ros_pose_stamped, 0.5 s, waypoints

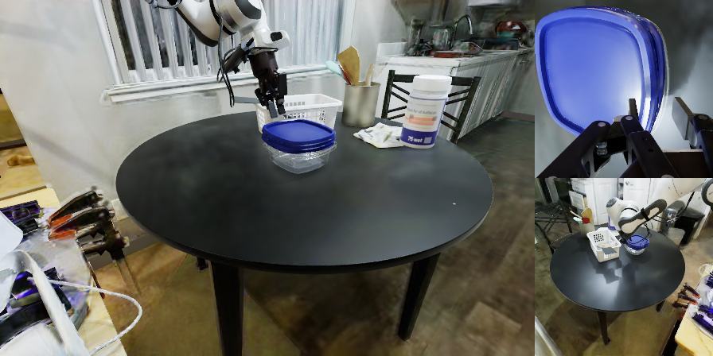R 682 -17 131, -6 -44 -90, 13 89 -45, 38. Camera 137 -560 314, 60 65 -46, 73 -69 -2
pose: {position: {x: 0.6824, y: -0.0169, z: 0.1311}, orientation: {x: -0.069, y: -0.971, z: 0.228, w: 0.014}}
gripper: {position: 0.0382}

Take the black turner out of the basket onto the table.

pose: {position: {x: 0.7340, y: 0.0621, z: 0.1861}, orientation: {x: -0.128, y: -0.983, z: 0.128, w: -0.019}}
gripper: {position: 0.0383}
